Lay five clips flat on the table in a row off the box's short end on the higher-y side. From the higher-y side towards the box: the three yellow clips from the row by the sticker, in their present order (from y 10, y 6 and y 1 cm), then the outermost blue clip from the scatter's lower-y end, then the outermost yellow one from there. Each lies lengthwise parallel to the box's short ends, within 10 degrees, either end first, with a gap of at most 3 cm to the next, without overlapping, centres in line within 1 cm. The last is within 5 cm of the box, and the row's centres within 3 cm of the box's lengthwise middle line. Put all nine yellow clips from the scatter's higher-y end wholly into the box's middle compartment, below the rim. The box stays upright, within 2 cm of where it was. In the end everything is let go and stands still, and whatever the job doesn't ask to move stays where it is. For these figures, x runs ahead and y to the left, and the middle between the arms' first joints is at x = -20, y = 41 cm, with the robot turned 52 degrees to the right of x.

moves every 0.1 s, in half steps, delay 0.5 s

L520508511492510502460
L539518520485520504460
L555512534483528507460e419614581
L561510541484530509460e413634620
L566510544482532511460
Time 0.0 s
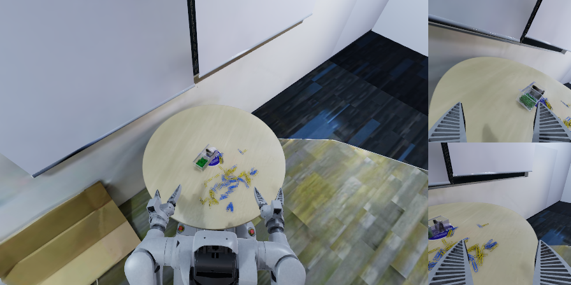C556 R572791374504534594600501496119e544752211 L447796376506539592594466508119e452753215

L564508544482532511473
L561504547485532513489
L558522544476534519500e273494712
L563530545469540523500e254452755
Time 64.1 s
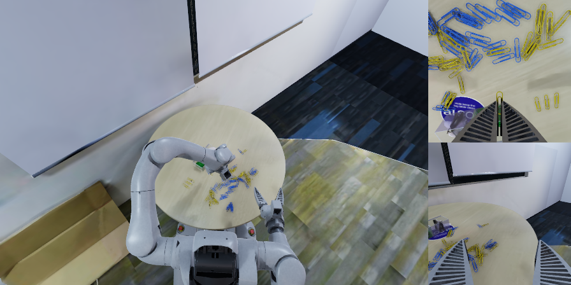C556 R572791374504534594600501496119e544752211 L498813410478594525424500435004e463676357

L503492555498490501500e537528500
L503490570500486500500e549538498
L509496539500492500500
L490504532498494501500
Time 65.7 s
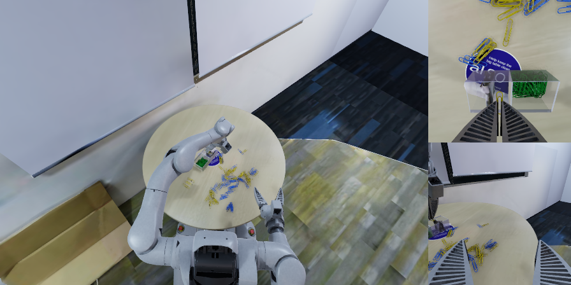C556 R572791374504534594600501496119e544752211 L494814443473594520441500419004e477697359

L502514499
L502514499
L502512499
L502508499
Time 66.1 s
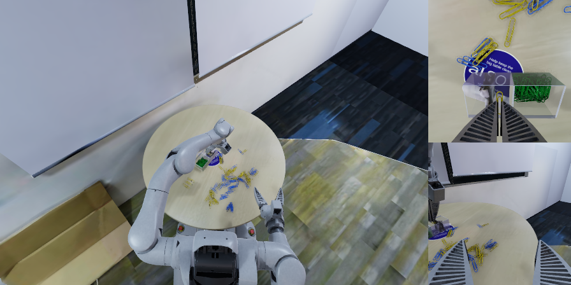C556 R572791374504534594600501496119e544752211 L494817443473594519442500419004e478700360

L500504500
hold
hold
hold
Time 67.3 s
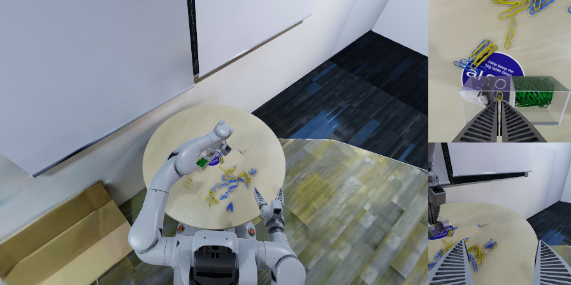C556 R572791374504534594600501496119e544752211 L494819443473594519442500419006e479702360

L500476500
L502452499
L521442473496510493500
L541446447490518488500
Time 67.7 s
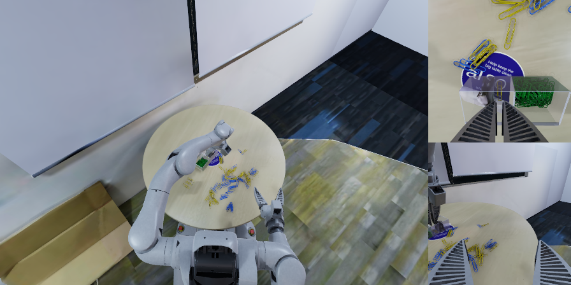C556 R572791374504534594600501496119e544752211 L494820443473594519442500419009e478700360

L534462438490520488500
L528486436490518488500
L525498433488518489500
L517502429488518489507
L508504425486520487507
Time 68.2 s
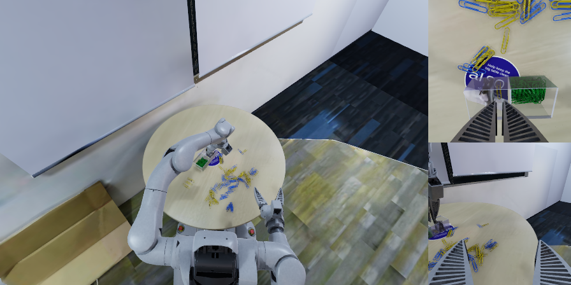C556 R572791374504534594600501496119e544752211 L498811437478596518436500423009e474692359

L503504431487518489500
L500504434487518489500e461472494
L497508430487522489500e459478495
L496506435487518491500
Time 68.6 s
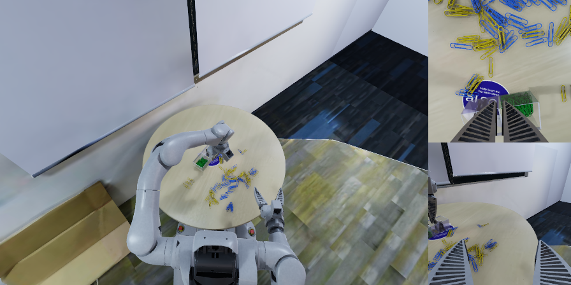C556 R572791374504534594600501496119e544752211 L503810424487598514425500433012e465682359

L493508438488518493500
L492510434487522491500
L493508440487520491500
L493508438486518494500
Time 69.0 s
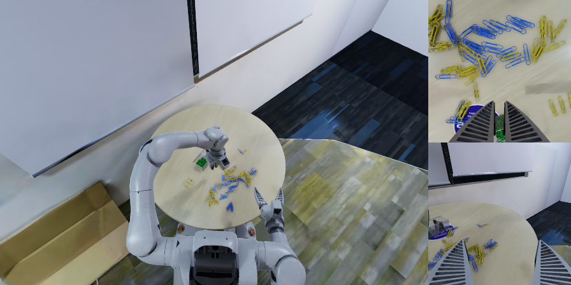C556 R572791374504534594600501496119e544752211 L504813410496600506416500445015e457677358

L491510432486520494500
L492510434486520494500e466512505
L492510434486518496500e469516507
L492514427484518496500
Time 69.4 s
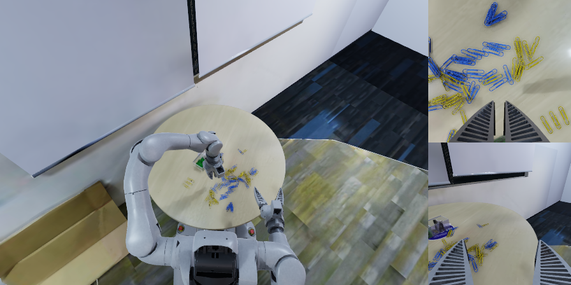C556 R572791374504534594600501496119e544752211 L503815397502600497409500458015e450676359

L491514426484520496500
L493514431487518497500
L493514440489514497500
L494512448491512498500
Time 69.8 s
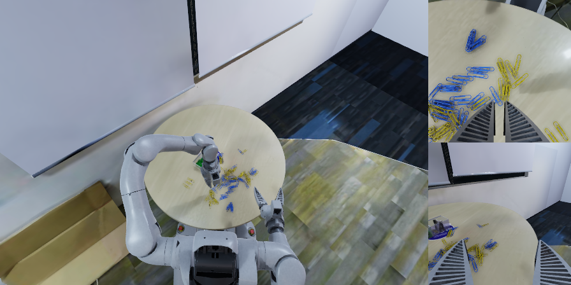C556 R572791374504534594600501496119e544752211 L501817385504599487404500471015e445677359

L494510458491510498500
L496508470494506500500e489514505
L497514482496504499500
L499518490
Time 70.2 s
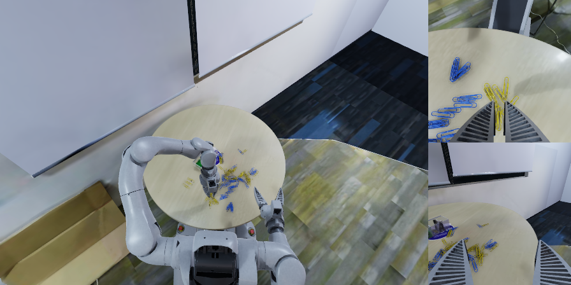C556 R572791374504534594600501496119e544752211 L500820371504597478401500483015e443680360

L500516494
L499512496500502500500
L498512499
L499512498498502501500
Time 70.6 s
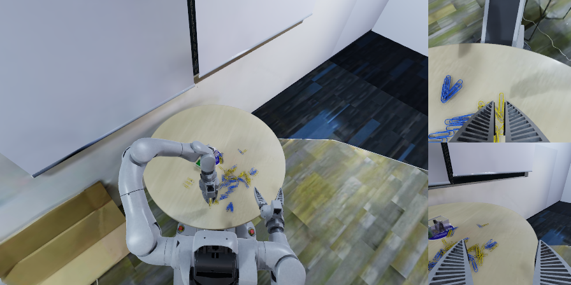C556 R572791374504534594600501496119e544752211 L499822365503596473401500488015e442682361

L499510496
L499510496
L499508496
L499504498
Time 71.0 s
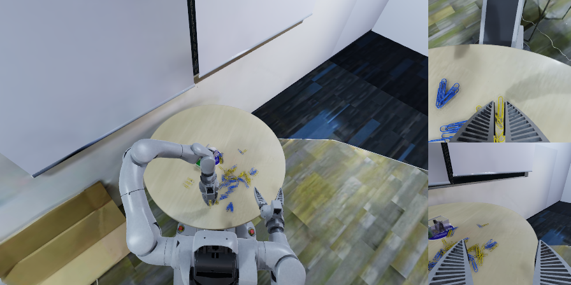C556 R572791374504534594600501496119e544752211 L499825364503596473401500490015e442684362

hold
hold
hold
L498506501
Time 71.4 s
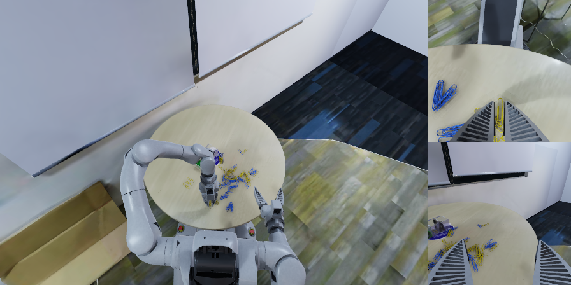C556 R572791374504534594600501496119e544752211 L499826363503596472400500490015e442686362

L499510502
L499510502
L501508502
L501506502
L501504502
L501504502
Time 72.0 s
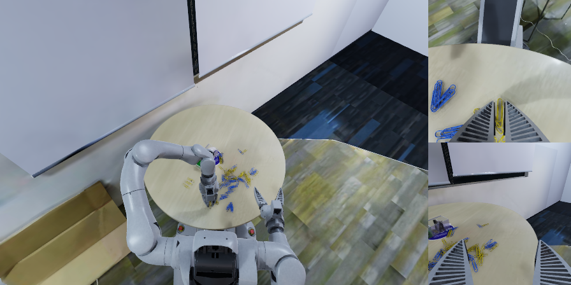C556 R572791374504534594600501496119e544752211 L498827363503596472400500490015e442686363

L501504502
L499504502
L499502504
L501502504
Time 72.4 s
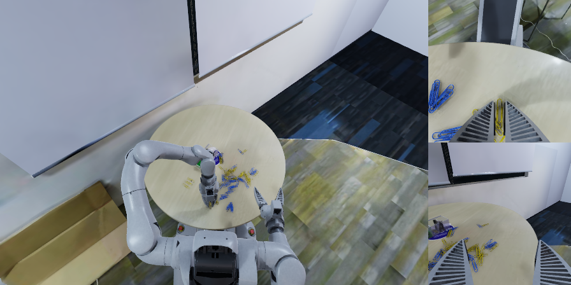C556 R572791374504534594600501496119e544752211 L498829363503596472400500490015e443687363

hold
hold
hold
hold
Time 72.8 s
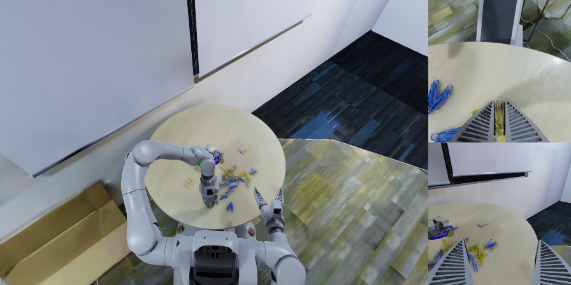C556 R572791374504534594600501496119e544752211 L498829363503596472400500490015e443688363

hold
hold
hold
L501502502
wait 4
L501502502500500500492
L501502502500500500492
hold
L500498500
L501494502
L501492502
L500486500
L500480500
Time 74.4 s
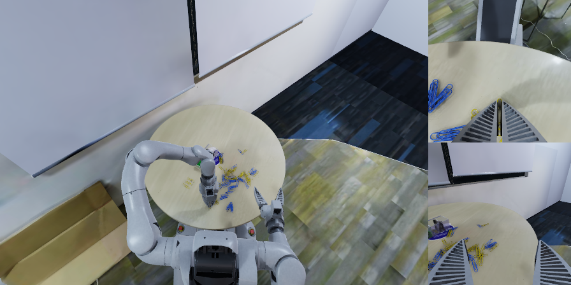C556 R572791374504534594600501496119e544752211 L498829363503596472400500490004e443688363

L515468517
L528458532
L521472523
L508490508
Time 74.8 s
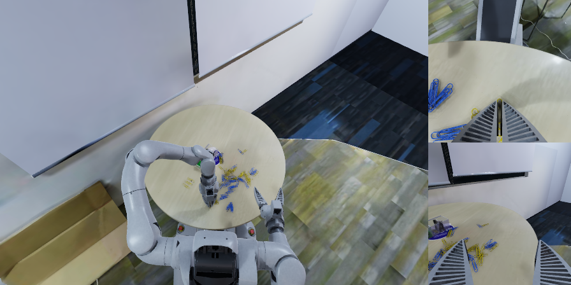C556 R572791374504534594600501496119e544752211 L498829364502596472400500491004e443687363

L504496499
L503496497
L503496497
L503496497
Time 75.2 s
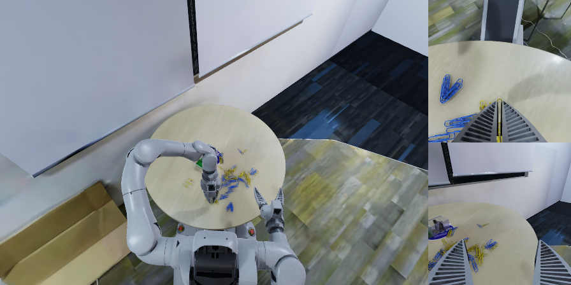C556 R572791374504534594600501496119e544752211 L501823368502596472400500490004e444686363

L501496498
hold
hold
hold
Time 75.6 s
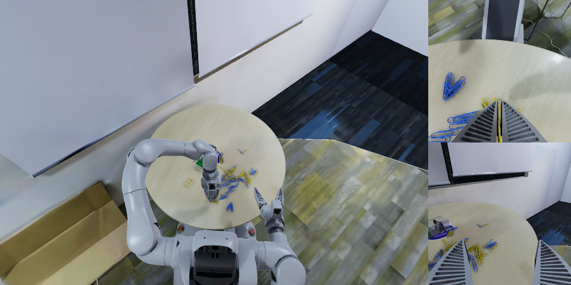C556 R572791374504534594600501496119e544752211 L501823368503596472400500490004e445686363

hold
L503496518499498498500
L505490534499496498500
L505488555501488498500
L506486567503484497500
L505492546501488498500
L505490546501486498500
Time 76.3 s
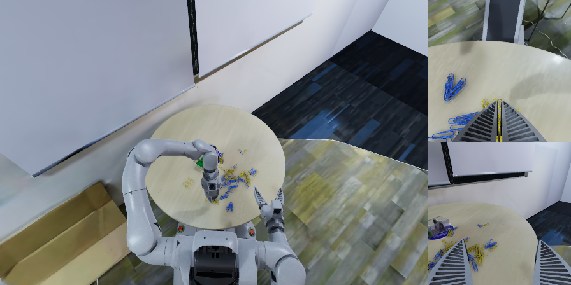C556 R572791374504534594600501496119e544752211 L502822369503596472400500490004e445686363

L507486560503480495500
L507486569503478495500
L505486569503476495500e506504500
L506486571505476495500e506502500
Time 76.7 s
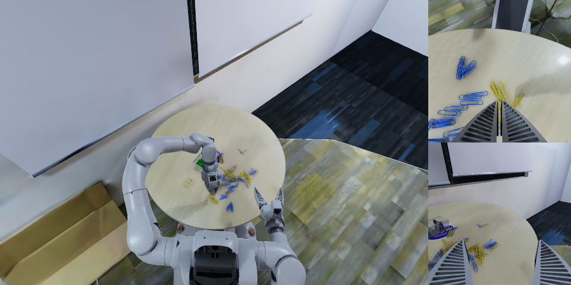C556 R572791374504534594600501496119e544752211 L503819379507596473402502482004e444687363

L507484569505478496500
L508484571505476496500
L506486571505474496500
L504488565505476496500
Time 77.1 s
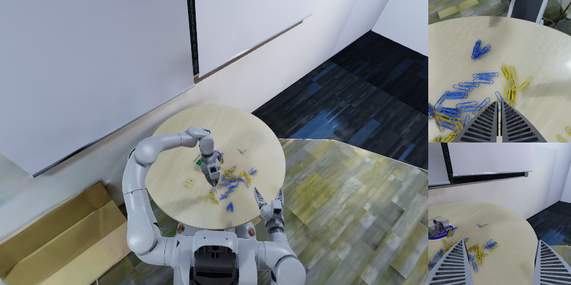C556 R572791374504534594600501496119e544752211 L504816391514596476406506468004e444688363

L502488566505476496500
L500488573505474496500
L499488569506474498500
L492492567504476499500
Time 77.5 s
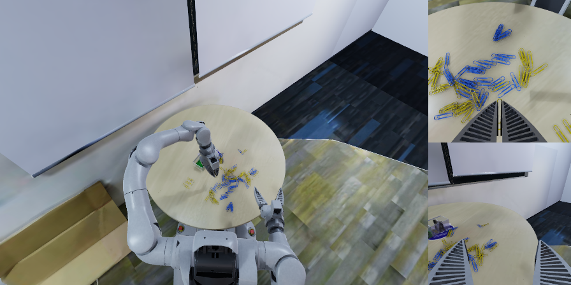C556 R572791374504534594600501496119e544752211 L506812405521596482412511453004e445689364

L487492570505476496500
L482496569506476498500
L473502566506478498500
L465510560504480499500
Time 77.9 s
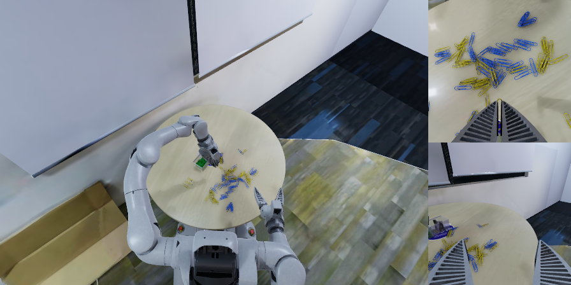C556 R572791374504534594600501496119e544752211 L507809419526596490422515439004e445690364

L463512554504480499500
L478508531502488499500
L488522516502492499500
L492534508
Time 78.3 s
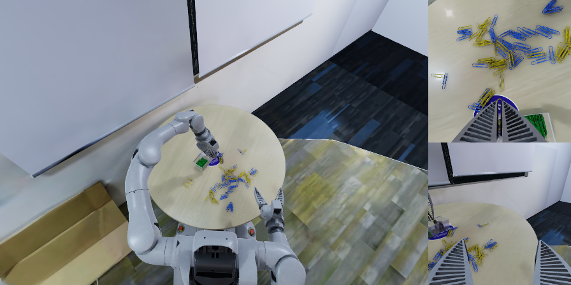C556 R572791374504534594600501496119e544752211 L503807432529596498433519429004e446693365

L488538508500496500500
L488532508501496502500
L491524505
L493520504
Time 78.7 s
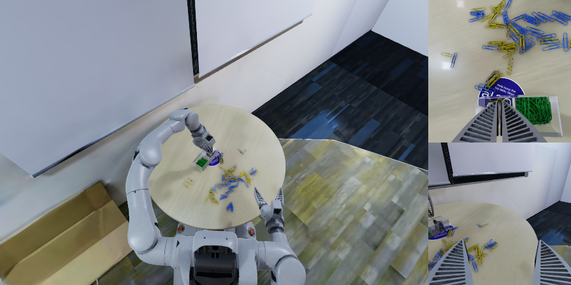C556 R572791374504534594600501496119e544752211 L499809439530595502439521423004e446696365

L495520504
L496518501
L494518502
L494516502
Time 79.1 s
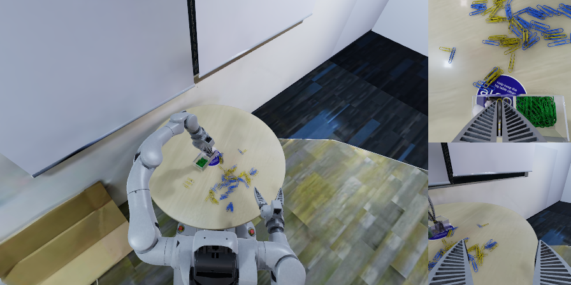C556 R572791374504534594600501496119e544752211 L498814440530595503441521422004e446699366

L494516502
L494514502
L494510502
L496508501
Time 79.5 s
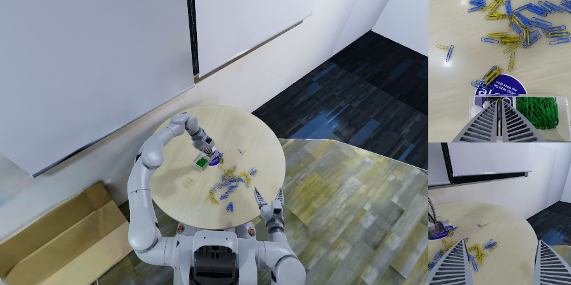C556 R572791374504534594600501496119e544752211 L498817440530595503442521421004e447700366

L497506503
L494506502
L494504502
L494504502
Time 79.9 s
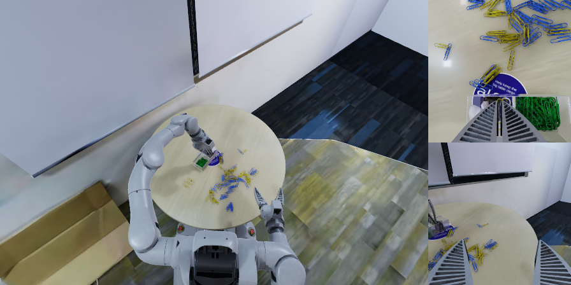C556 R572791374504534594600501496119e544752211 L498819440530595503442521421005e447702366

L496504501
hold
hold
hold
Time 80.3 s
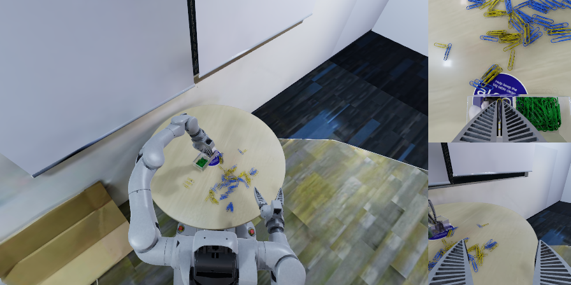C556 R572791374504534594600501496119e544752211 L498819440530595503442521421005e447702366

hold
L500500500500500500506
L500500500500500500506
hold
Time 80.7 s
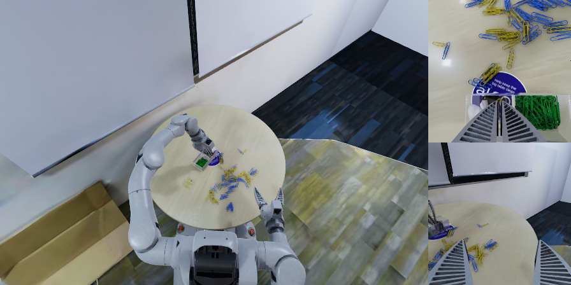C556 R572791374504534594600501496119e544752211 L497819440529596503441521422005e447702366

hold
hold
hold
L500476500
L500452500
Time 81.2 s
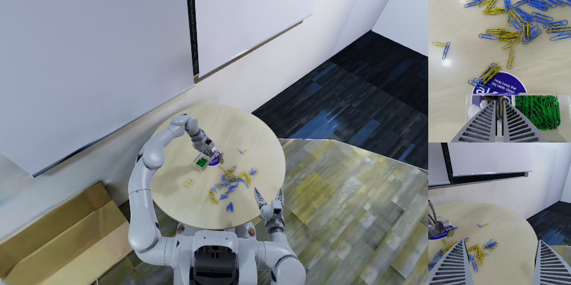C556 R572791374504534594600501496119e544752211 L497819440529596503441521422009e447702366

L514442482503512503500
L531442462505526509500
L533464449506532513500
L537484442506534513500
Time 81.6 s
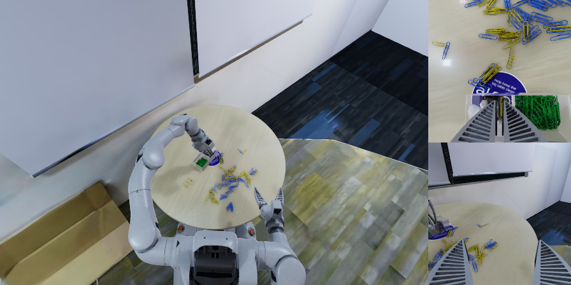C556 R572791374504534594600501496119e544752211 L498819440529596503441520422010e447700366

L528498436508536512506
L517500435510536512506
L505502436509536510500
L498502442509534510500
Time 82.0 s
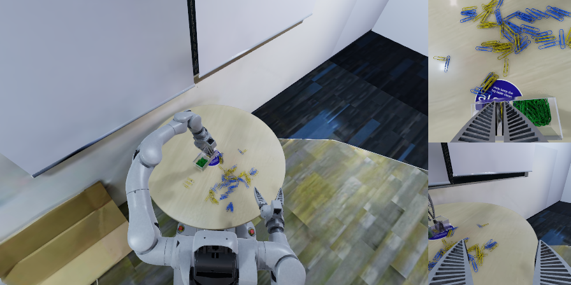C556 R572791374504534594600501496119e544752211 L501809434524597502429518432010e447692364

L494504441509534510500
L492504442511534509500e477470486
L489506445512534507500e473472487
L489508447512534507500
